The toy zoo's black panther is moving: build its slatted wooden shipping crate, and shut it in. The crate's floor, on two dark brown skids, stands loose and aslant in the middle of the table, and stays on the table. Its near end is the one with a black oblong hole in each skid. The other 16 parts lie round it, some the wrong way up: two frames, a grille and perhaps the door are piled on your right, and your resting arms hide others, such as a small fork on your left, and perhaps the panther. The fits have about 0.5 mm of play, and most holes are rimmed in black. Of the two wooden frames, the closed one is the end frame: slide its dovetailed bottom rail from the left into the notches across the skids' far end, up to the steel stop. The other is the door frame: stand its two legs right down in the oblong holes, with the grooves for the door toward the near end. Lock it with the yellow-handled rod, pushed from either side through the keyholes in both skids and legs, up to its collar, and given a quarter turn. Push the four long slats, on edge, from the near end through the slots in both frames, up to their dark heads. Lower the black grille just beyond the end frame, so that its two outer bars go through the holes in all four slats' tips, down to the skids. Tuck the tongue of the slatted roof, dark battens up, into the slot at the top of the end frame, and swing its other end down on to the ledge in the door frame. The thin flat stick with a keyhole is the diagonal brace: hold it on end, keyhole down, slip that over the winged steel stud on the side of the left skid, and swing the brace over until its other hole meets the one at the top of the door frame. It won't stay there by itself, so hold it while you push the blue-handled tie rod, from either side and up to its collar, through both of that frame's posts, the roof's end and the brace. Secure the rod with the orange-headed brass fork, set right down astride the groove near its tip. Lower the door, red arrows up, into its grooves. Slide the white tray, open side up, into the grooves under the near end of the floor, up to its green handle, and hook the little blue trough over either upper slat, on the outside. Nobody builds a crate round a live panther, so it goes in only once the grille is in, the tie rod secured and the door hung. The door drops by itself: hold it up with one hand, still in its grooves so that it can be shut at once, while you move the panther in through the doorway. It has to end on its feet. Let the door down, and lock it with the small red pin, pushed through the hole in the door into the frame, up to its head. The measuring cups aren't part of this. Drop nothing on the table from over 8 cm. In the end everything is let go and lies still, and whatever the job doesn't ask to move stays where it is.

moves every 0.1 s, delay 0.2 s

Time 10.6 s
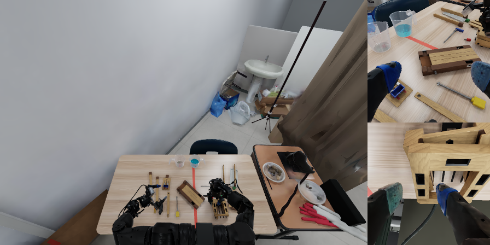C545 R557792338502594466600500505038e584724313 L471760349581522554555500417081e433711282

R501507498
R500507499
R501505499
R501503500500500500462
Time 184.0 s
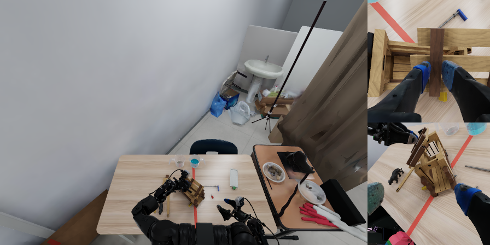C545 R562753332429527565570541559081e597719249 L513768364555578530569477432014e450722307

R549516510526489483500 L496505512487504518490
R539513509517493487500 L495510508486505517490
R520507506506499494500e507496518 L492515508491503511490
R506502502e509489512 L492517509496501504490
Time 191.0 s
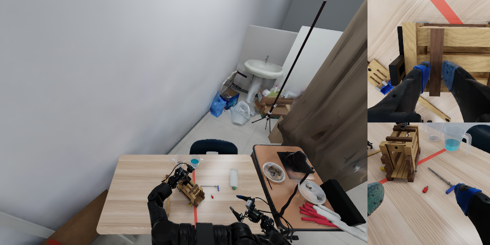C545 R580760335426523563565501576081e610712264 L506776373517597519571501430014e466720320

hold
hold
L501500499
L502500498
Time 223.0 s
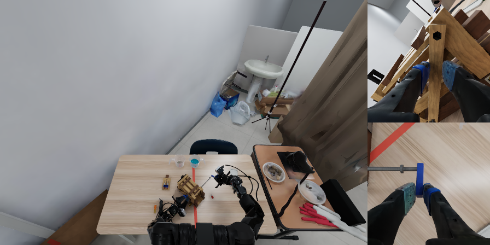C545 R560777381451573548571500571008e594723305 L511783350576491565546577457015e466741291

R496501495
R493500494
R494500494
R495501495500499500493
R495501495
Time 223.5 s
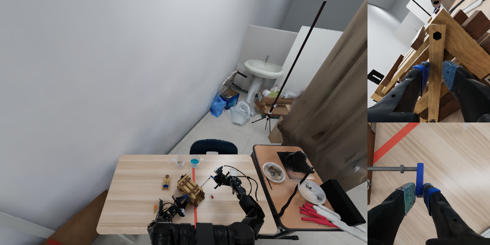C545 R557777380451573548570500571008e594723304 L511783350576491565546577457015e466741291

R496501495
R495501494499499501493e505495499
R495501493e505495500
R497500495
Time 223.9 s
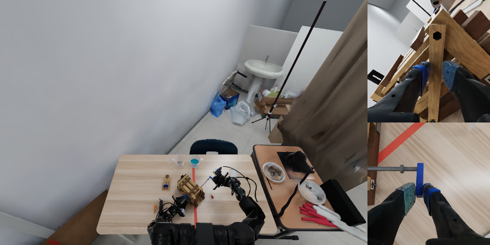C545 R554778377449572547570502572008e595723303 L511783350576491565546577457015e466741291

R496499495
R495499495
R496500496
R496500495
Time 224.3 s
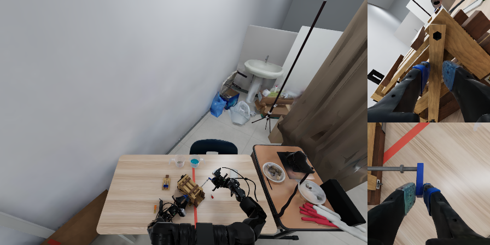C545 R553777376450573547570501572008e596722303 L511783350576491565546577457015e466741291

R496500495
R494500494
R494500494
R495499494
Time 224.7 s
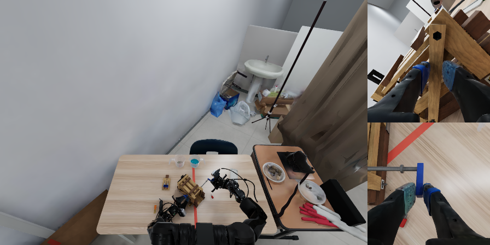C545 R551777374450573547569501572008e596723302 L511783350576491565546577457015e466741291

R495500494
R497500495
R496500495
R496499495
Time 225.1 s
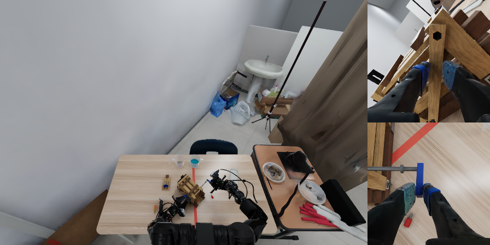C545 R550777372450572547569501572008e597723301 L511783350576491565546577457015e466741291

R494500494
R494500494
R494500493
R495499493
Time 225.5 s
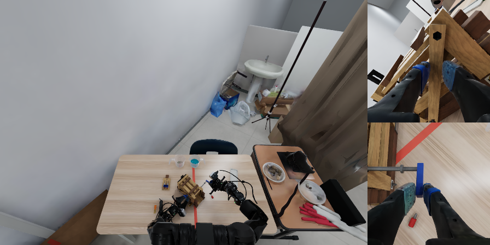C545 R548777371450572547570501572008e597723300 L511783350576491565546577457015e466741291

R496499495
R496500496
R495500495
R493500493
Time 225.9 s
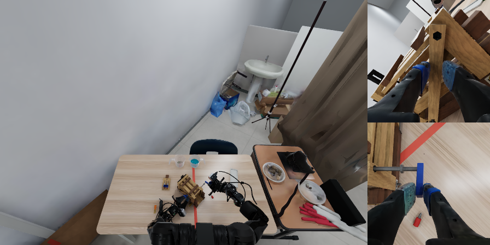C545 R547777369451573548570501571008e598724299 L511783350576491565546577457015e466741291

R494499493
R494499493
R494499493
R495500495
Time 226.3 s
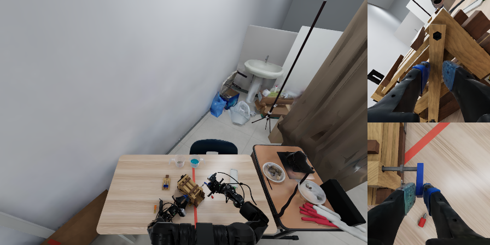C545 R545777367451573548570501571008e598724298 L511783350576491565546577457015e466741291

R495500495
R494500494
R493500493
R492499492
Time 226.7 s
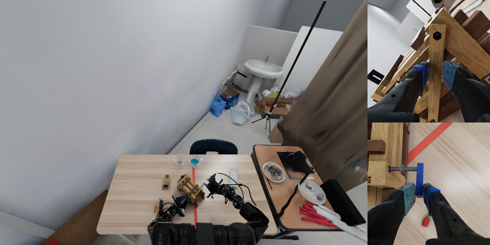C545 R543777366451572548570500571008e598724297 L511783350576491565546577457015e466741291

R492500492
R493500492
R494500494
R497500496
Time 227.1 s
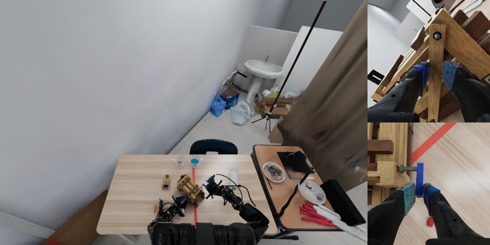C545 R541777363451572548570501571008e598724296 L511783350576491565546577457015e466741291

R497500497
R497500497
R497500497
R497500497
R497500497
R498500497
R498500498
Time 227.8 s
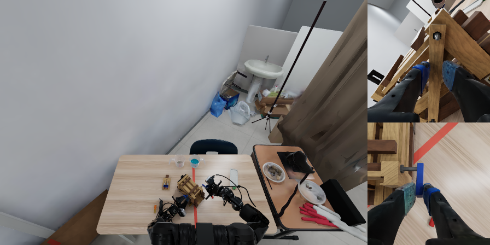C545 R541777363451572548570500571008e598725296 L511783350576491565546577457015e466741290

R498500498
R499500498
R500500499500499500514 L500500500500500500526
R500500500500500500509 L500500500500500500526
R501500501500501500505 L500499499500500500520
R504501504
